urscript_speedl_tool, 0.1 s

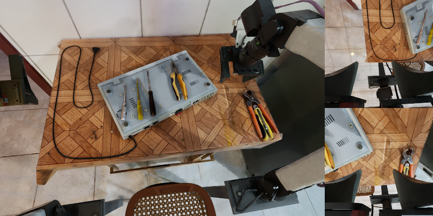R 282 457 358, 0 94 33, 100 -3 8, 80. L -329 360 190, -6 87 48, 99 -1 14, 86. Camera 589, 6 89 45, 100 -7 0

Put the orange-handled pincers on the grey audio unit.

speedl(in_tool([-0.101, 0.247, -0.018, 0.01, 0.03, 0.02]), a=5) # right
rq_move(20) # right
speedl(in_tool([0.000, 0.000, 0.000, 0.00, 0.00, 0.00]), a=5) # left
rq_move(0) # left
